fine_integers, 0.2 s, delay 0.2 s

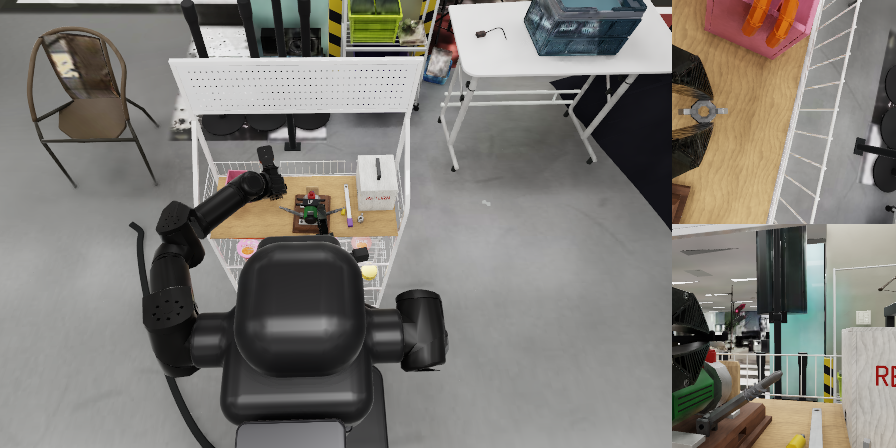R 517 -38 133, 99 11 -1, -1 -1 -100, 5. L 634 133 53, 45 12 -88, 25 -97 0, 20. Camera -196 -49 1268, 50 -3 -87, -3 -100 2
51730,-3833,13279,-12689,11319,-11337,496,63409,13320,5325,-29622,-3796,-7370,2016

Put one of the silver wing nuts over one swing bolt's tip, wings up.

51738,-3830,13305,-12690,11311,-11335,0,58999,9193,12936,-29718,-3495,-7472,0
